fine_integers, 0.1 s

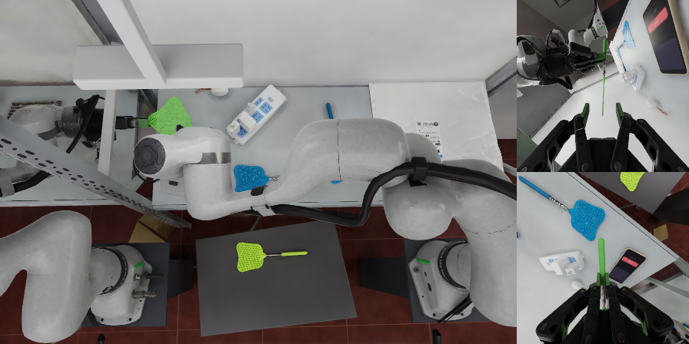R 298 218 425, 26 -14 -95, -56 79 -27, 12. L 391 361 463, -3 -100 1, 41 -2 -91, 59. Camera 19 66 1364, 25 0 -97, -2 -100 0
29760,21773,42479,-9060,27677,-3144,1172,39149,36108,46259,4631,19804,-20160,5883

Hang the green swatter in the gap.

29731,21643,42789,-9566,27778,-3277,8,39359,35439,46093,4368,19769,-19819,5852
